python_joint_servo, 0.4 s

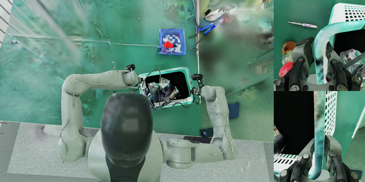R joints -75 -20 84 -96 -11 -1 72, 420 -429 196, 33 23 -92, 16 -97 -18, 18. L joints -18 -79 30 -86 -94 41 7, 470 -39 200, 31 -26 -92, 24 -91 34, 24. Camera 41 -39 1330, 30 1 -95, 6 -100 1
right.servo_j([-1.304, -0.347, 1.461, -1.669, -0.184, -0.009, 1.249])
right.gripper.move(0.018)
left.servo_j([-0.306, -1.380, 0.515, -1.501, -1.641, 0.717, 0.116])
left.gripper.move(0.024)

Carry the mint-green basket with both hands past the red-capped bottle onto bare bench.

right.servo_j([-0.718, -0.578, 1.109, -1.564, -0.332, 0.132, 1.452])
right.gripper.move(0.000)
left.servo_j([-0.453, -1.286, 0.610, -1.367, -1.496, 0.662, -0.220])
left.gripper.move(0.000)
